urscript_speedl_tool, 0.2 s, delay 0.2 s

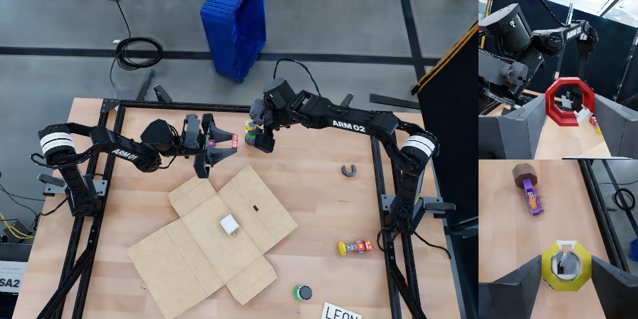R 52 893 485, -62 76 21, 22 -9 97, 44. L -9 781 368, 99 -16 -2, -6 -26 -96, 43. Camera 992, 1 92 38, 100 -1 0

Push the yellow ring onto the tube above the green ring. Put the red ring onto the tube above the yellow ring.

speedl(in_tool([-0.020, -0.006, 0.020, 0.18, -0.42, 0.10]), a=5) # right
rq_move(253) # right
speedl(in_tool([0.000, 0.000, 0.000, 0.00, 0.00, 0.00]), a=5) # left
rq_move(255) # left
